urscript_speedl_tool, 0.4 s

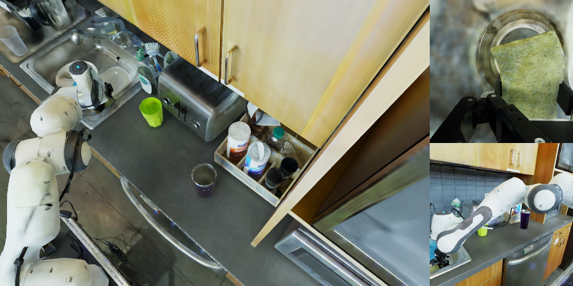R -519 1159 816, -2 98 20, 34 -18 92, 62. Camera 1181, 1 89 46, 100 -1 0

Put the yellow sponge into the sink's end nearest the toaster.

speedl(in_tool([0.000, 0.000, 0.000, 0.00, 0.00, 0.00]), a=5)
rq_move(188)
